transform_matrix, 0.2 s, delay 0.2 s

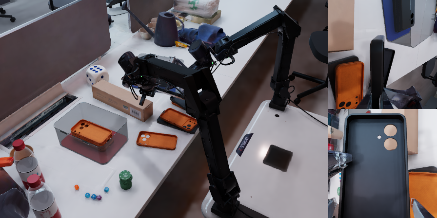R 352 21 151, 52 60 -61, -1 -71 -70, 88. L 411 60 169, 14 -69 -71, 4 -71 70, 12. Camera -120 866 853, 40 -66 -63, -85 -52 0
right matrix: 0.855 -0.011 0.518 0.352 -0.369 -0.714 0.595 0.021 0.363 -0.701 -0.614 0.151; gripper: 0.088
left matrix: 0.989 0.042 0.143 0.411 0.130 -0.712 -0.690 0.060 0.073 0.700 -0.710 0.169; gripper: 0.012

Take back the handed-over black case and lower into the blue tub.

right matrix: 0.879 -0.012 0.476 0.358 -0.339 -0.718 0.608 0.021 0.334 -0.696 -0.635 0.149; gripper: 0.068
left gripper: 0.000
